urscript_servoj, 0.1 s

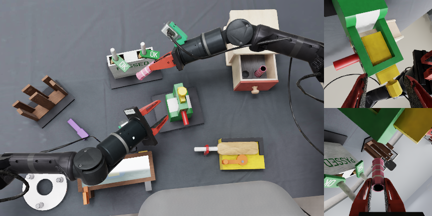R joints 28 158 -97 45 -38 -12, 486 46 202, -8 91 -41, -62 27 73, 20. L joints -12 134 -34 -97 -53 -34, 363 47 196, 55 -71 -43, 82 37 43, 41. Camera 211 64 921, 22 -3 -98, -12 -99 0
servoj([0.4840, 2.7562, -1.7006, 0.7775, -0.6565, -0.2150]) # right
rq_move(204) # right
servoj([-0.2118, 2.3322, -0.5995, -1.6849, -0.9228, -0.5892]) # left
rq_move(148) # left

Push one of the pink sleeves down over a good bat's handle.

rq_move(255) # right
servoj([-0.2620, 2.2779, -0.7963, -1.5819, -0.7560, -0.7541]) # left
rq_move(147) # left
